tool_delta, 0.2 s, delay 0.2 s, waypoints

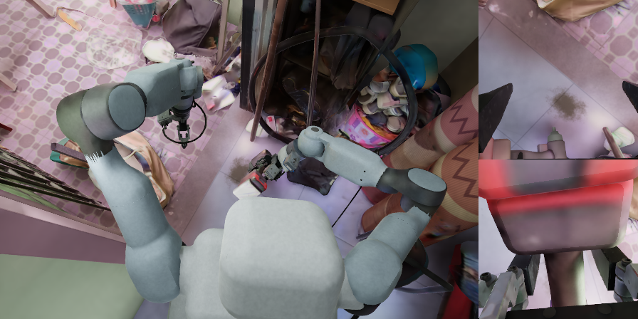R 70 1171 362, -62 77 -17, -68 -41 61, 48. L -198 1001 457, -14 97 -18, -21 15 97, 96. Camera 1427, 1 94 35, 100 -1 0

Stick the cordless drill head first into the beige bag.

R500514489496503509456 L481492491500495501501
